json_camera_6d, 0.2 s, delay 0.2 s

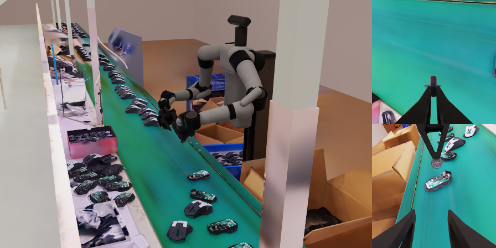R -60 15 1941, 42 55 -72, -88 43 -19, 37. L -12 68 1803, -1 59 81, 49 70 -51, 6. Camera 842, 0 -94 -34
{"right": {"position": [-0.060, 0.015, 1.941], "rotation": [-0.206, -0.712, -0.671, -0.882, 0.432, -0.188], "gripper": 0.037}, "left": {"position": [-0.012, 0.068, 1.803], "rotation": [0.871, -0.394, 0.295, 0.492, 0.704, -0.512], "gripper": 0.006}}

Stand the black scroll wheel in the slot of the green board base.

{"right": {"position": [-0.066, 0.001, 1.959], "rotation": [-0.206, -0.710, -0.673, -0.882, 0.433, -0.187], "gripper": 0.038}, "left": {"position": [-0.001, 0.087, 1.784], "rotation": [0.860, -0.376, 0.346, 0.511, 0.636, -0.578], "gripper": 0.002}}
